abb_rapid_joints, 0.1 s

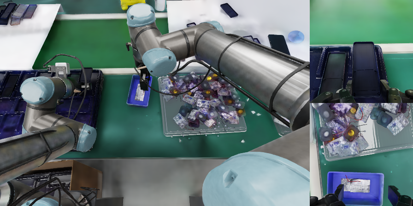R joints 111 -74 99 -115 -90 -62, 485 29 146, 0 0 -100, -99 12 0, 78. L joints 70 -86 144 -181 -79 -196, 499 323 94, 57 0 -82, 0 -100 0, 52. Camera 69 -7 756, 46 1 -89, -1 -100 -1
T_ROB_R: MoveAbsJ [111.5,-74.1,98.6,-114.7,-90.1,-61.7], vmax, fine, tool0;
T_ROB_R: g_MoveTo 77.6;
T_ROB_L: MoveAbsJ [70.0,-86.4,144.2,-181.2,-78.6,-196.2], vmax, fine, tool0;
T_ROB_L: g_MoveTo 51.6;

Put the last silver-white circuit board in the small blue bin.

T_ROB_R: g_MoveTo 77.8;
T_ROB_L: MoveAbsJ [70.6,-83.4,143.1,-180.5,-79.7,-196.2], vmax, fine, tool0;
T_ROB_L: g_MoveTo 12.1;
